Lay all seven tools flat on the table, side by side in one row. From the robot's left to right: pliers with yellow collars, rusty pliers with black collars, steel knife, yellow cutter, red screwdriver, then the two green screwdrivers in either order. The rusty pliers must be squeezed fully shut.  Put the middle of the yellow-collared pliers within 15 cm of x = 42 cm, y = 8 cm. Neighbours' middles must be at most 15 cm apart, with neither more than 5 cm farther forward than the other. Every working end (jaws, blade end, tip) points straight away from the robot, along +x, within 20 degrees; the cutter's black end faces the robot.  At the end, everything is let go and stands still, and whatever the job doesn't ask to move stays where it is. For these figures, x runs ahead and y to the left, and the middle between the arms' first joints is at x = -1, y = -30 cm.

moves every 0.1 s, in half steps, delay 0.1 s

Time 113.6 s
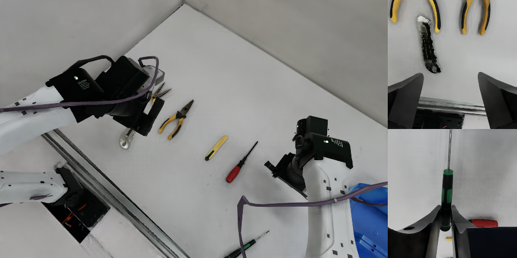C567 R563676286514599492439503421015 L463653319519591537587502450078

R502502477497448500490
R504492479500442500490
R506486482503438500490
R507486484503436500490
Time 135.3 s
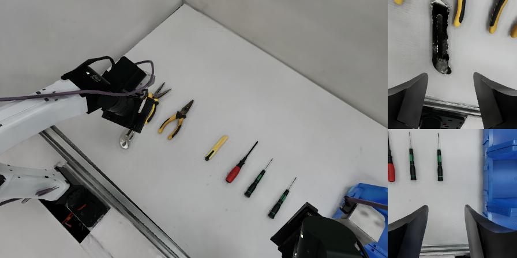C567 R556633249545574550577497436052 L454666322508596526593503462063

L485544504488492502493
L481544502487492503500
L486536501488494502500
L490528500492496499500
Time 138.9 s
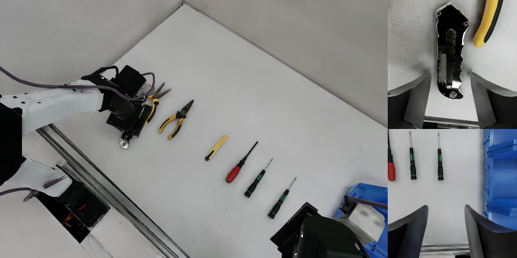C567 R556633249544574550577497436052 L449684324505599515592502460057

L507518505
L500500500500500500500
hold
hold
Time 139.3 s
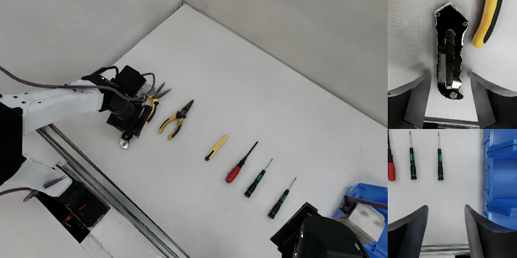C567 R556633249544574550577497436052 L449684324505599515592502460056

hold
L500500500500500500460
L500500500500500500460
L500500500500500500460
L500500500500500500468
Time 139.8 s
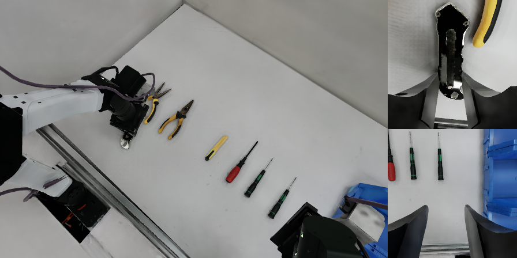C567 R556633249544574550577497436052 L449684324505599515592501460033

L500500500500500500468
L500500500500500500468
L500486500
L500470500
L500444500
L501418502
L505422506
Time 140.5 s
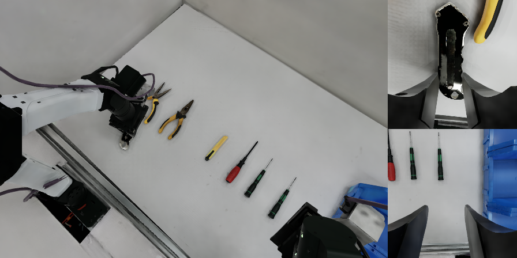C567 R556633249544574550577497436052 L449681323503599513592502460033

L505440506
L499466498
L498478494
L500478500
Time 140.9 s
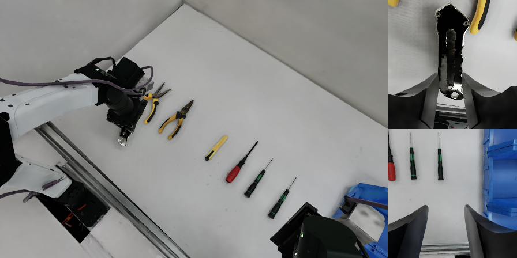C567 R556633249544574550577497436052 L449676323504599513592502460033

L503478503
L504478505
L506480508505500496490
L505488506
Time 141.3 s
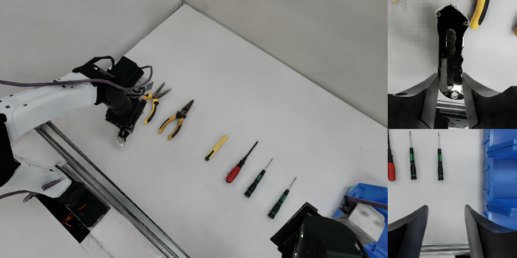C567 R556633249544574550577497436052 L449674324504599514592502460033

hold
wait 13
L522498498500502500490
L544492497500506500490
L570486497500508500490
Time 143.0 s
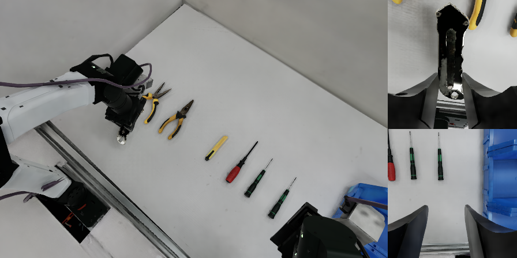C567 R556633249544574550577497436052 L451673324505599515591501459033

L589482495503508500490
L583482491501506502490
L579488490500504503490
L578492491498502504490
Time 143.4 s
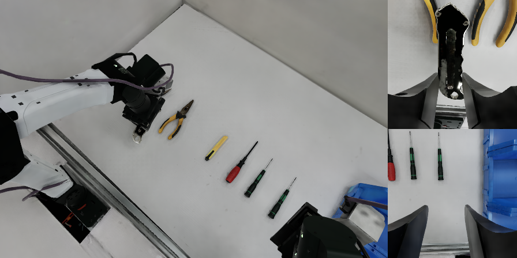C567 R556633249544574550577497436052 L466671324509598515587500451033

L582496493499502506490
L556498493
L556500493501500504490
L557500494501502504490
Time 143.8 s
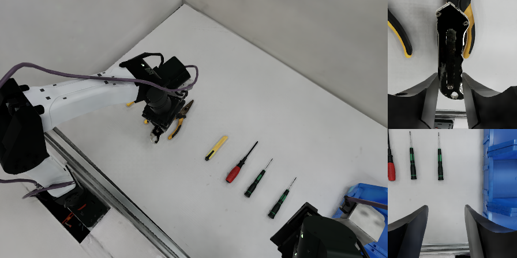C567 R556633249544574550577497436052 L478670323509599514585499447033

L576500498503504503490
L560500495
L558502492503502503490
L559504493502502506490
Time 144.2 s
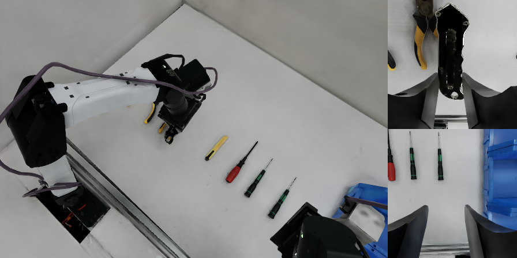C567 R556633249544574550577497436052 L488671322511599514582499443033

L560504498502502506490
L565518494502504506490
L555528491502504506490
L535540495
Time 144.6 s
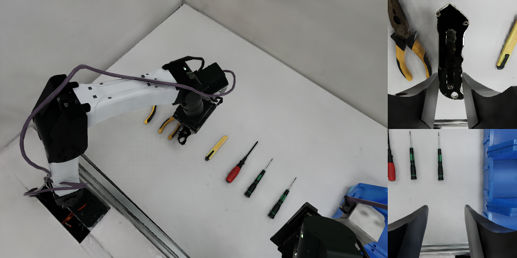C567 R556633249544574550577497436052 L500673322511599513580499440033

L516548497
L503542500
L501538504506496501490
L501536504504496502490
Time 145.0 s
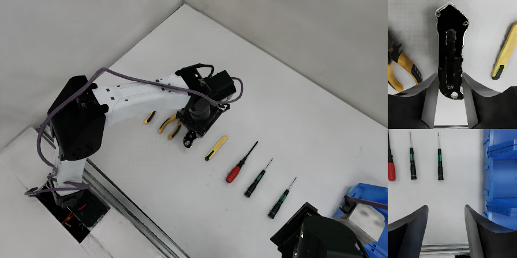C567 R556633249544574550577497436052 L503678321510599512579500439033

L500536503504496502490
L497534503504496502490
L496534501504496502490
L497534503504496502490
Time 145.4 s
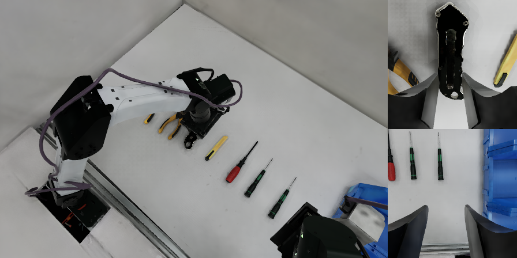C567 R556633249544574550577497436052 L503682321510599513579500438033

L498532504504496502490
L497528503504496502490
L497510503503496503532
L496494501503496503532
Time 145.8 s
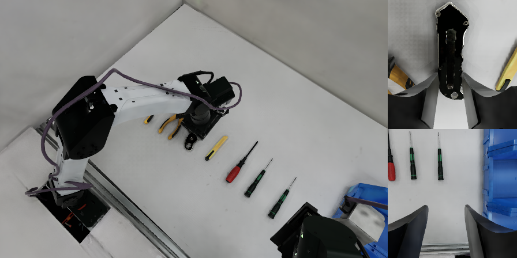C567 R556633249544574550577497436052 L503684321510599513579500438034

L496494501503496503530
L496496501503496503500
L496496501503496503500
L496496501503496503500
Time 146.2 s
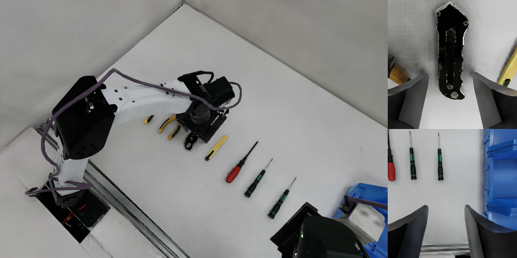C567 R556633249544574550577497436052 L503684321510599513579500439064

L496496501503496503500
L496496501503496503500
L496496501503496503500
L497496503
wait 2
